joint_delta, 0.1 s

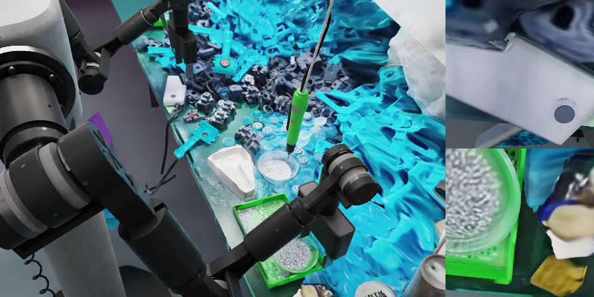R joints -70 75 100 -107 14 130 -7, 480 -427 124, 0 1 -100, 2 -100 -1, 80. L joints -109 -96 109 -107 -1 126 -22, 487 366 108, 1 1 -100, 2 -100 -1, 80. Camera 28 -897 1026, 31 65 -69, 90 -43 0

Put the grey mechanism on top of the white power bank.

L544430589533555463391500
